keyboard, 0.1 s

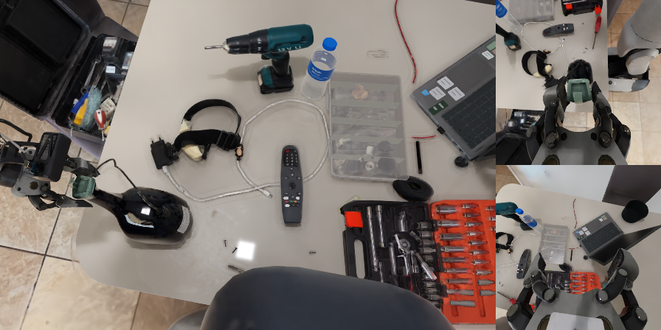R 471 578 297, -3 59 80, 100 -1 4, 121. L -275 689 174, 77 63 -10, -13 0 -99, 41. Camera 953, 0 95 30, 100 0 0

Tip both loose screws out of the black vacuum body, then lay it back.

L> a5 f2 w1 x7
